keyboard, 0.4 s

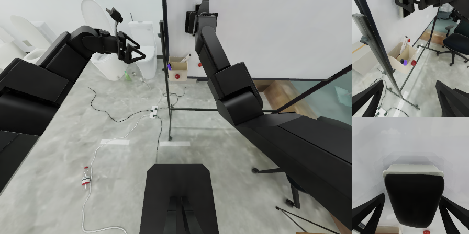R 109 178 626, 3 19 98, 100 3 -3, 84. L -160 233 474, 82 42 39, 43 1 -90, 85. Base. Camera 1337, 0 87 50, 100 0 0

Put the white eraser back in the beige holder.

R> d1 r16 s4 k3 l1 L> x1
